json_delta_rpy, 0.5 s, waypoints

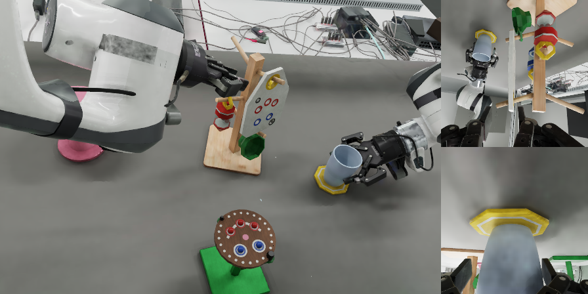R 416 -302 53, -9 84 -53, -99 -12 -1, 85. L 417 35 353, 34 -80 -49, 89 44 -10, 34. Camera -116 197 787, 63 -19 -75, -13 -98 14

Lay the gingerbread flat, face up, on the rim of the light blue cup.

{"right": {"position": {"x": 17.0, "y": -126.9, "z": 63.1}, "rotation": {"roll": 15.2, "pitch": 0.5, "yaw": -12.3}, "grip": 1.00}, "left": {"position": {"x": -0.1, "y": 0.0, "z": 0.1}, "rotation": {"roll": 0.0, "pitch": 0.0, "yaw": -0.1}, "grip": 0.40}}
